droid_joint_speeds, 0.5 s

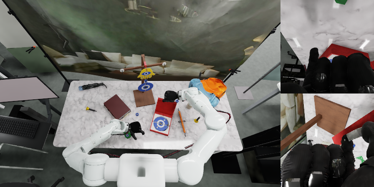R joints 3 -46 -35 -61 -70 -25 -58, 532 -212 195, 13 -4 -99, -28 -96 0, 25, tips -23 -148 181, -18 -172 175, -14 -128 91, -2 -131 77, 6 -133 70. L joints 70 -41 -33 -106 52 -32 -13, 266 32 71, -52 -15 -84, 59 -78 -22, 58, tips -52 129 199, -33 193 200, -29 126 96, -17 127 82, -2 122 75. Camera -26 -5 1291, 49 2 -87, 1 -100 -1

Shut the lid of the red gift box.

[-0.01, 0.00, 0.00, 0.02, -0.01, 0.01, -0.04, 0.78, 0.000, 0.000, 0.000, 0.000, 0.000, 0.000, 0.000, 0.000, 0.000, 0.000, 0.000, 0.000, 0.000, 0.000, 0.000, 0.00, 0.00, 0.00, 0.00, 0.00, 0.00, 0.00, 0.38, 0.000, 0.000, 0.000, 0.000, 0.000, 0.000, 0.000, 0.000, 0.000, 0.000, 0.000, 0.000, 0.000, 0.000, 0.000]
